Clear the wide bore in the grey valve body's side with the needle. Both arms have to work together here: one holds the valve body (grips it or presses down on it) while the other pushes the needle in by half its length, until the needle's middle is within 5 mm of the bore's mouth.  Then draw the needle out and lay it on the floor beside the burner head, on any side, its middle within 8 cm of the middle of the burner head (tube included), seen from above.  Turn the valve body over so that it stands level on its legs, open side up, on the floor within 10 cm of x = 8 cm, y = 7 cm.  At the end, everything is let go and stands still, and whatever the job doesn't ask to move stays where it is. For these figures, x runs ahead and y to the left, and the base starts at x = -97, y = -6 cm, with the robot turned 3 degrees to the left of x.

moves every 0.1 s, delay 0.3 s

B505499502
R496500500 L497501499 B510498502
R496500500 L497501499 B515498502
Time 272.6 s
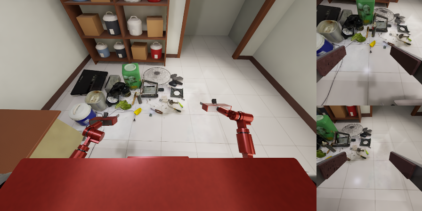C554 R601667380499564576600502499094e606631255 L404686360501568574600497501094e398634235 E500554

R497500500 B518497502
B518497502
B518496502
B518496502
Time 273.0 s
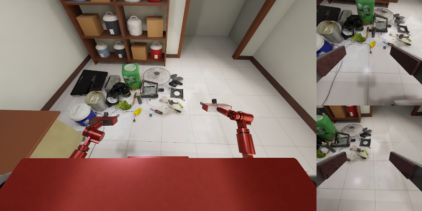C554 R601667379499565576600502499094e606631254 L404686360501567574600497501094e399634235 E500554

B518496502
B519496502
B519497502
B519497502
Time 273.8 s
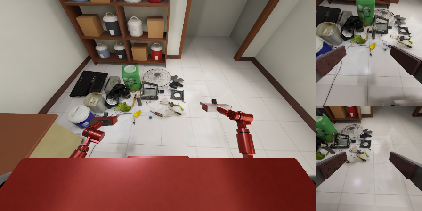C554 R601667379499565576600502499094e606631254 L404686360501567574600497501094e399634235 E500554

B519497502
B519497502
B519497502
B518496502
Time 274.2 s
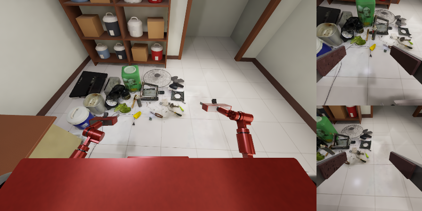C554 R601667379499565576600502499094e606631254 L404686360501567574600497501094e398634235 E500554

B518496502
B518496502
B518497502
B518497502
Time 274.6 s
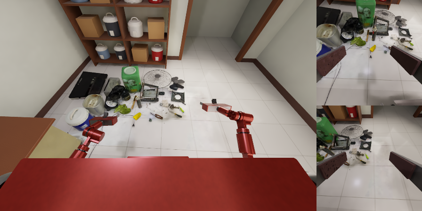C554 R601667379499565576600502499094e606631254 L404686360501567574600497501094e398634235 E500554

B518497502
B518496501
B519496502
B519496502
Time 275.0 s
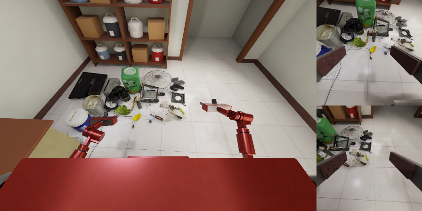C554 R601667379499565576600502499094e606631254 L404686360501567574600497501094e399634235 E500554

B519496502
B519497502
B518497502
B518497502
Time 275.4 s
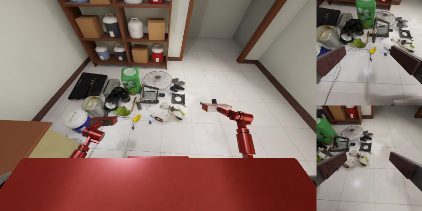C554 R601667379499565576600502499094e606631254 L404686360501567574600497501094e398634235 E500554

B518496502
B518496502
B518496502
B519496501
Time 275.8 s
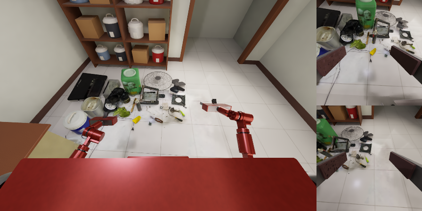C554 R601667379499565576600502499094e606631254 L404686360501567574600497501094e399634235 E500554

B519497502
B519497502
B518497502
B518496502
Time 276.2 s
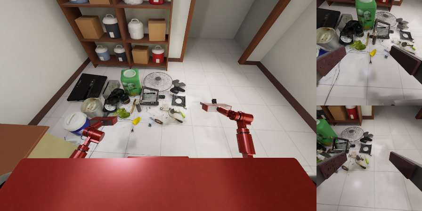C554 R601667379499565576600502499094e606631254 L404686360501567574600497501094e398634235 E500554

B518496502
B518496502
B519496502
B519497502
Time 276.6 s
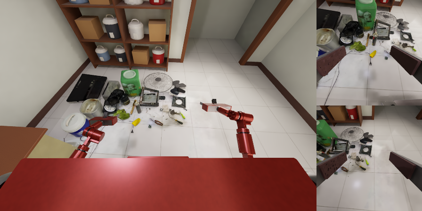C554 R601667379499565576600502499094e606631254 L404686360501567574600497501094e398634235 E500554

B519497502
B518497502
B518496502
B518496501
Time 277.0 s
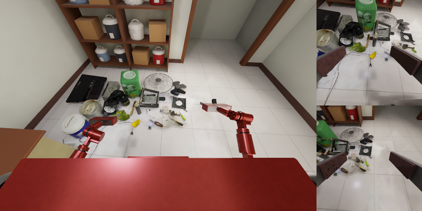C554 R601667379499565576600502499094e606631254 L404686360501567574600497501094e399634235 E500554

B518496502
B518496502
B518497502
B518497502
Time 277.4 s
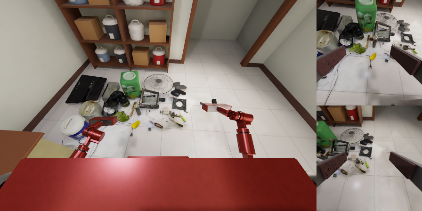C554 R601667379499565576600502499094e606631254 L404686360501567574600497501094e398634235 E500554

B519497502
B519496502
B519496502
B519496502
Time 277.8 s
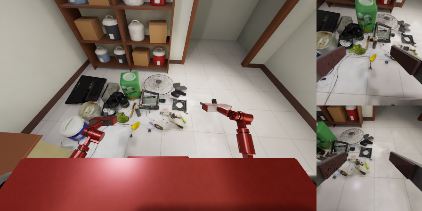C554 R601667379499565576600502499094e606631254 L404686360501567574600497501094e399634235 E500554

B518497502
B518497502
B518497502
B518496501
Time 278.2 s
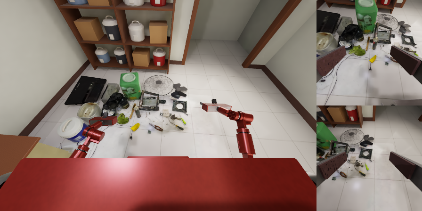C554 R601667379499565576600502499094e606631254 L404686360501567574600497501094e398634235 E500554

B518496501
B518496502
B518496502
B519497502
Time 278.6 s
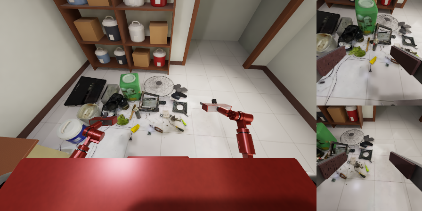C554 R601667379499565576600502499094e606631254 L404686360501567574600497501094e398634235 E500554

B519497502
B519497502
B519496502
B518496502
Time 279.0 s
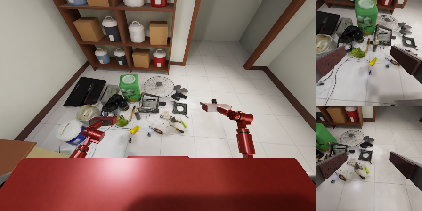C554 R601667379499565576600502499094e606631254 L404686360501567574600497501094e399634235 E500554

B518496502
B518496502
B518497502
B518497502
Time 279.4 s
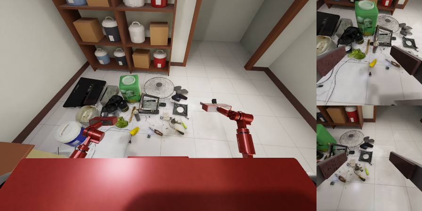C554 R601667379499565576600502499094e606631254 L404686360501567574600497501094e398634235 E500554

B518497502
B518496502
B519496502
B519496502
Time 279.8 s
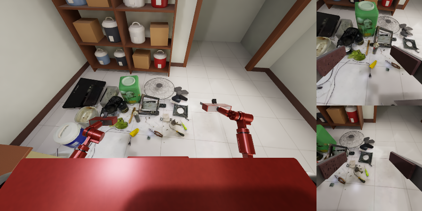C554 R601667379499565576600502499094e606631254 L404686360501567574600497501094e399634235 E500554

B519496501
B518497502
B518497502
B518497502
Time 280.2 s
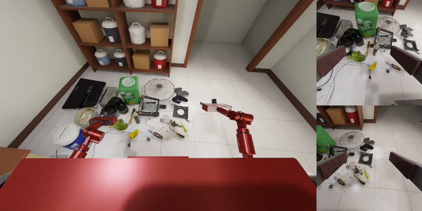C554 R601667379499565576600502499094e606631254 L404686360501567574600497501094e398634235 E500554

B518496502
B519496502
B519496502
B519496502
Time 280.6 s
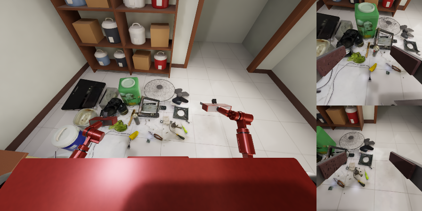C554 R601667379499565576600502499094e606631254 L404686360501567574600497501094e399634235 E500554

B518497502
B518497502
B518497502
B518496502
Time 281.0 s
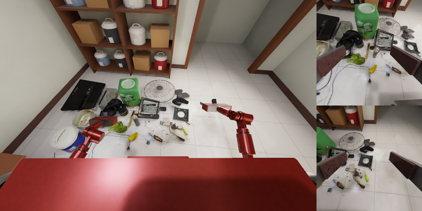C554 R601667379499565576600502499094e606631254 L404686360501567574600497501094e398634235 E500554

B518496502
B518496502
B518496502
B519497501
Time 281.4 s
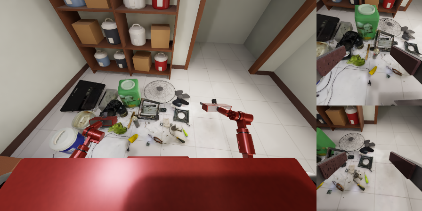C554 R601667379499565576600502499094e606631254 L404686360501567574600497501094e398634235 E500554

B519497501
B519497502
B518496502
B518496502
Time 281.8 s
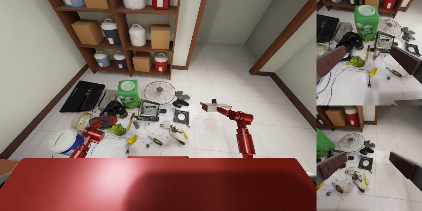C554 R601667379499565576600502499094e606631254 L404686360501567574600497501094e399634235 E500554

B518496502
B518496502
B518497502
B518497502
